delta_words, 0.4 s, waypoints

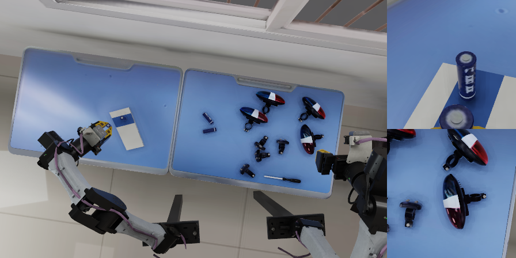R 411 912 -32, -1 87 48, 100 -1 4, 94. L -295 1142 48, 66 45 60, 65 7 -76, 13. Camera 1217, 0 100 4, 100 0 0

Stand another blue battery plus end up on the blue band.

R right 0 open 1 L right 6 up 7 away 7 tipaway 3 ccw 2 tipright 6 close 13
